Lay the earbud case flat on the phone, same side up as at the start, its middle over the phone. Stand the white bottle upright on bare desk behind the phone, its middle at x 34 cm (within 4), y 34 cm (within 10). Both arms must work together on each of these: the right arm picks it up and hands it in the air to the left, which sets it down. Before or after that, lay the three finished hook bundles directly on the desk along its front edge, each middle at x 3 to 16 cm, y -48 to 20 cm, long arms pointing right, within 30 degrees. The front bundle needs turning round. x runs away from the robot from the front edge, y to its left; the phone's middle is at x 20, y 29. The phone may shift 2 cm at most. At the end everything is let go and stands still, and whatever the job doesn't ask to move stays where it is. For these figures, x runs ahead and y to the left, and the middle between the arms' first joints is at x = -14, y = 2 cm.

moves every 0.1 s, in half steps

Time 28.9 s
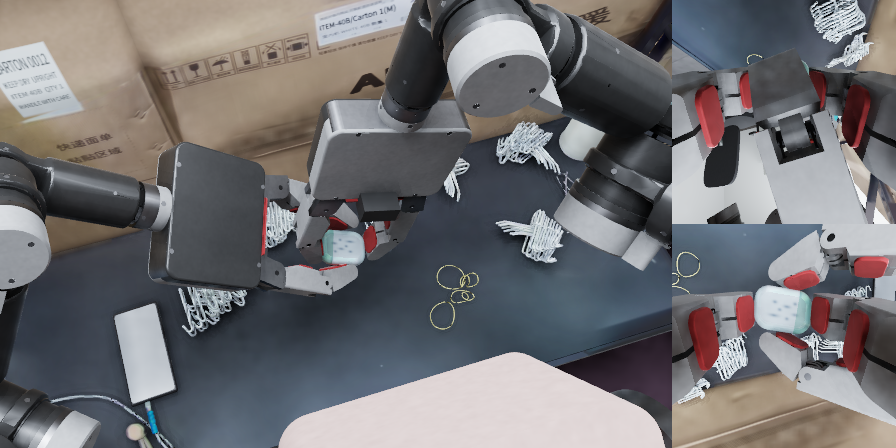C566 R503679320480597486403479488055e572611321 L504680321573568510505481598038e414647266

L500502500500500500505
hold
hold
L501500498500500500507
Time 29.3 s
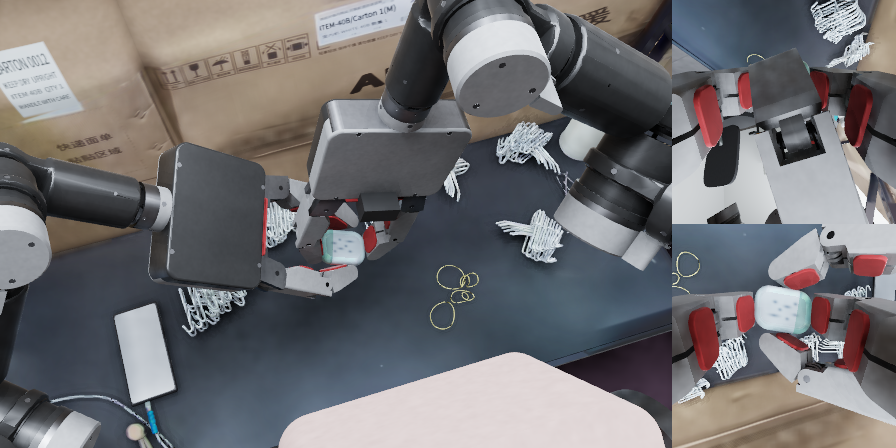C566 R503679320480597486403479488055e572611321 L504680321573568510505481598040e414647266

hold
L500500500500500500508
hold
hold
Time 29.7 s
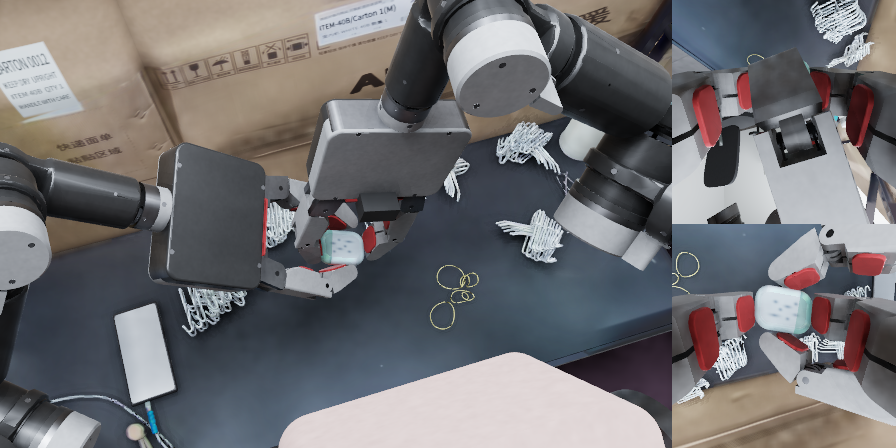C566 R503679320480597486403479488055e572611321 L504680321573568510505481598036e414647266

hold
hold
L500500500500500500506
hold
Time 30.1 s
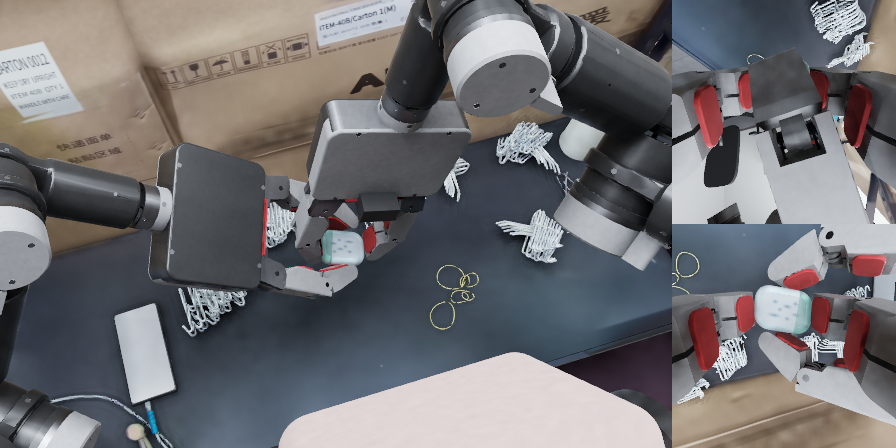C566 R503679320480597486403479488055e572611321 L504680321573568510505481598039e414647266

L500500500500500500507
hold
L500500500500500500508
hold
